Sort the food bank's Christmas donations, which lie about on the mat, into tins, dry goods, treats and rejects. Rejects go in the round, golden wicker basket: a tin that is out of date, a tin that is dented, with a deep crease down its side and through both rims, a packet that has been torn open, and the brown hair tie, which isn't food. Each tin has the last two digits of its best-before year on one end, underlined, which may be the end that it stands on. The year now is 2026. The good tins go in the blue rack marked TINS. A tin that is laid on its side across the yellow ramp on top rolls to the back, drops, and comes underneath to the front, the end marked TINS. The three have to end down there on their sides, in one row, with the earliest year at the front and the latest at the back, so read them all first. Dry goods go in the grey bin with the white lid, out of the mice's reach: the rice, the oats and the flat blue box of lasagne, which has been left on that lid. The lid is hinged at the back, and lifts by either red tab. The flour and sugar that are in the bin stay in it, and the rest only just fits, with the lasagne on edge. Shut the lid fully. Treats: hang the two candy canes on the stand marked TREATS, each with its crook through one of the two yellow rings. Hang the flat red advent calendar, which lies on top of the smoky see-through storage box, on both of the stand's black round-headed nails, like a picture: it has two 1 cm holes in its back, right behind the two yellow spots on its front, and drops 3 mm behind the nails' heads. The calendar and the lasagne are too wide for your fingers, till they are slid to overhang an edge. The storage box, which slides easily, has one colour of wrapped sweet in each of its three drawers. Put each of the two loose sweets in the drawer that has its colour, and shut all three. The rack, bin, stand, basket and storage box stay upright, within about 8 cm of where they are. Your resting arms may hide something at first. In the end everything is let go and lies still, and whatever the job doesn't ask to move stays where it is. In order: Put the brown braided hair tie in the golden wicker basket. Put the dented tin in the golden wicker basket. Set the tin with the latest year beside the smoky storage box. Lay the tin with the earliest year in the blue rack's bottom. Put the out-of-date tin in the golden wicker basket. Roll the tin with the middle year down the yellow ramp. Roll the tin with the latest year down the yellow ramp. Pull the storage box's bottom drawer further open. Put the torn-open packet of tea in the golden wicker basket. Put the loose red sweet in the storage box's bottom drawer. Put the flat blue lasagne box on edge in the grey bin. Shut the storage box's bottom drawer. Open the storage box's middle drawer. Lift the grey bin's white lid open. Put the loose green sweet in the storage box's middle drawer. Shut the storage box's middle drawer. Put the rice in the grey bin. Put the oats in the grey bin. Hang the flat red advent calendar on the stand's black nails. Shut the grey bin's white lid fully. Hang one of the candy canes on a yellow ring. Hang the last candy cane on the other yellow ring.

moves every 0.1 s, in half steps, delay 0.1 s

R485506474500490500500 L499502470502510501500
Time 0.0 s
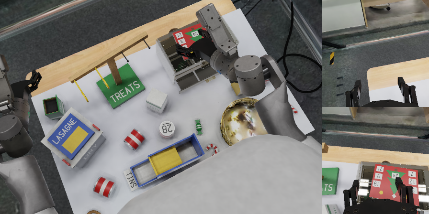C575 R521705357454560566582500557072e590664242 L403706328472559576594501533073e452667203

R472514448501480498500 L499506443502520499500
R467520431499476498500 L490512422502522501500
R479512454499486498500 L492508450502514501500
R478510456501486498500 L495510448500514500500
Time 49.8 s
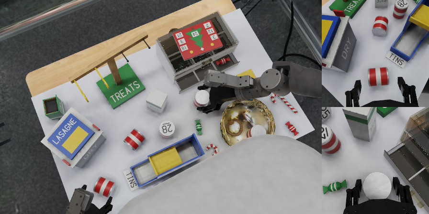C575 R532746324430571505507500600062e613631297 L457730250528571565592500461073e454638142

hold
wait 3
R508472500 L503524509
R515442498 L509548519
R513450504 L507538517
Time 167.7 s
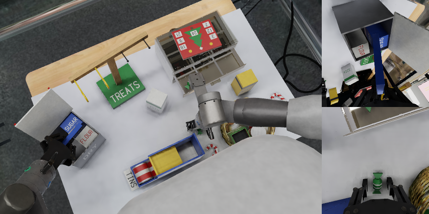C575 R532752302499600505597500523038e603650284 L441704285512576563426465557012e470664172

L504514507498500499490
L504514507
L504514507499500498490
L503510505
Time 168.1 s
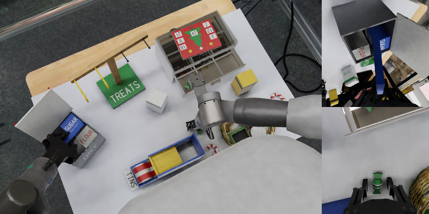C575 R532752302499600505597500523038e603650284 L441707286512577563425466557012e469665174

L503504503
Re500494508
Re500494508
hold
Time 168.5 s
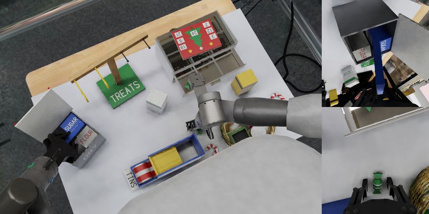C575 R532752302499600505597500523038e603650284 L441708286513577562425466557012e469665174

hold
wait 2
L500506500
L501510498
L501514496
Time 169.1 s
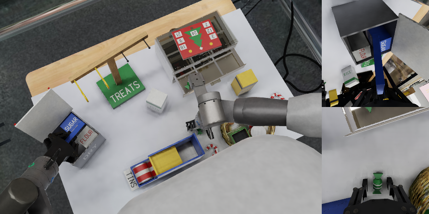C575 R532752302499600505597500523038e603650285 L441708286513577563425466557012e469665174

L501516496498500501490
L501516496
L501514498499500498490
L500514500
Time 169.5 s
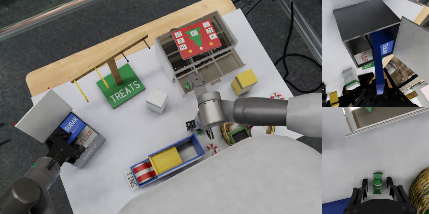C575 R532752302499600505597500523038e603650285 L442711286513577562426466558012e470665174

L498512501499500498490
L493510504495500494490
L490508505490500491490
L488506505490500491490
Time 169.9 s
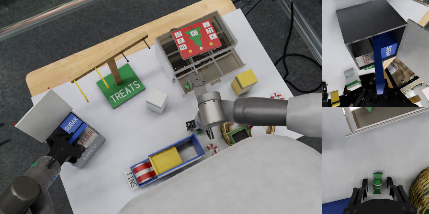C575 R532752302499600505597500523038e603650285 L442713286516578560425470559012e468665176

L488506505494500492490
L489508503492500491490
L489508503492498491490
L490506505492498491490
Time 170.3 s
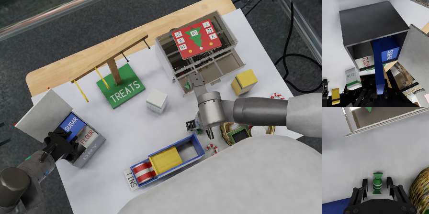C575 R532752302499600505597500523038e603650285 L440715287521580556423478560012e464667181

L491510503492500491490
L491512503494500492490
L493510502495500494490
L494510500495500494490
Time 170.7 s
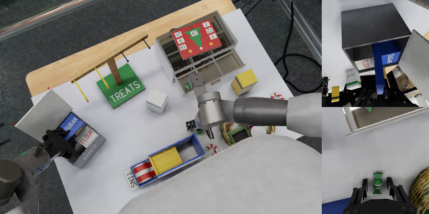C575 R532752302499600505597500523038e603650285 L439717288526581552422485561012e461667185

L493510502495500494490
L494508500495500496490
L494508500497500497490
L496512501497500497490
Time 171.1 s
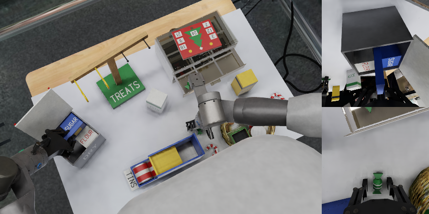C575 R532752302499600505597500523038e603650285 L438719289528582550422490561012e460667187

L496512501
L498512501497500497490
L498512501497500495490
L498510501
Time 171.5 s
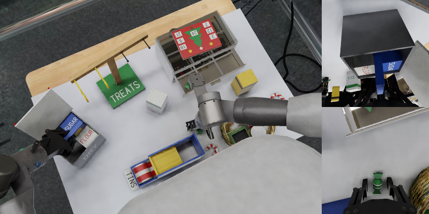C575 R532752302499600505597500523038e603650285 L438721289530582549421492561012e459667188

L496512501497500497490
L496514501
L498512501
L498512499
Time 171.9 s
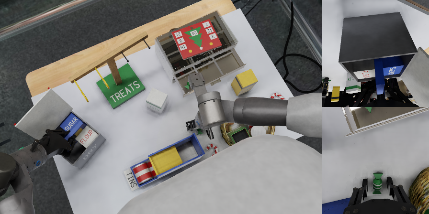C575 R532752302499600505597500523038e603650285 L437724289532582547421495561012e458668190

L498512501499500498490
L498512501e507502512
L498510501e509502513
L498512501499498498490
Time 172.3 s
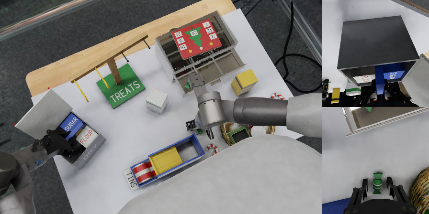C575 R532752302499600505597500523038e603650285 L437726289533582547421496562012e458668191

L498512501
L498506501
hold
hold
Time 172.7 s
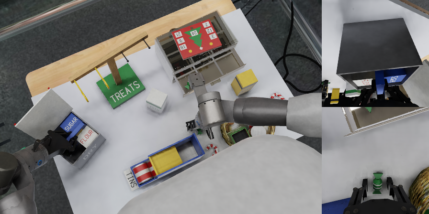C575 R532752302499600505597500523038e603650285 L437728290533582546421497561012e459668192

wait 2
R500500500500500500462 L498498499500500500514
R500500500500500500462 L498500499500500500508
R500500500500500500474 L498500499500500500506
R500500500500500500485
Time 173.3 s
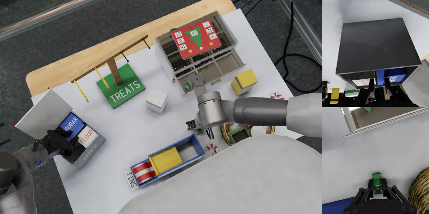C575 R532752302499600505597500523016e603650285 L437728290533582547421497561020e459668192

R500500500500500500485
R500500500500500500485
R498498499
R498498499
R498500499 L497472495
R498500499 L496442493
L497436495505508506500
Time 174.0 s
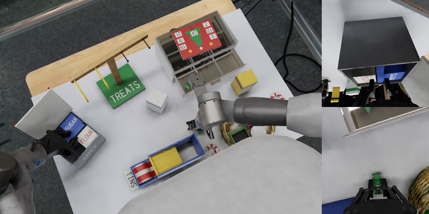C575 R532752302500600505597499523016e603649285 L437725289533582546421498561020e458668192

L506446495507516512500
R499470504 L515472498506520514500
R499440510 L522492505508522515500
R495422517 L523502507508522515500
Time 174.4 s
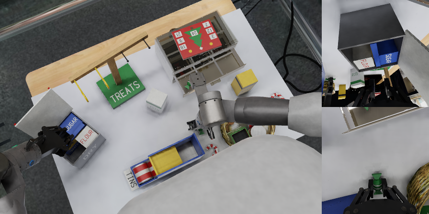C575 R533749302500600504597499522016e604649285 L438716289532583547428489569020e454666188

R494450513 L516502503504512507500
R497452518e513472525 L516502503506512508500
R503442524500496500490e515464532 L519502506509518513500
R503428539504494501490 L525502508508522515500
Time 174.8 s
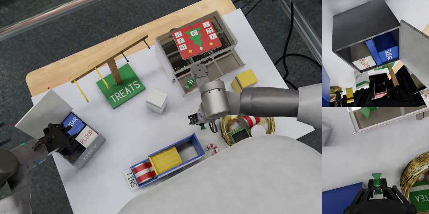C575 R533738305500600504597499523016e607644289 L440716290530583547437480575020e453666187

R506446548501492502490 L525502508508522515500
R511464566501488502490 L523502507508520515500
R516474576502488501490 L523502507508520515500
R518482577502488499490e501464532 L525500508509522513500
